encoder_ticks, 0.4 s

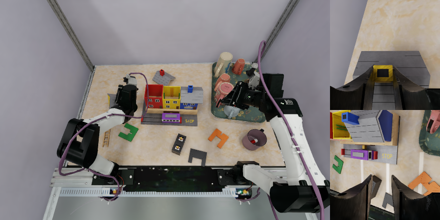R joints 0 62 67 -49 -23 22, 284 -227 248, 66 40 -63, 0 -84 -54, 28. L joints -20 90 45 15 -45 14, 407 300 131, 82 46 -34, 23 -81 -54, 24. Camera -110 21 863, 50 3 -87, 0 -100 -3
2046,2755,2806,1494,1783,2298,28,1825,3067,2564,2223,1536,2209,24

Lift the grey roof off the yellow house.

2046,2755,2806,1494,1783,2298,28,1843,3189,2503,2403,1532,2232,0
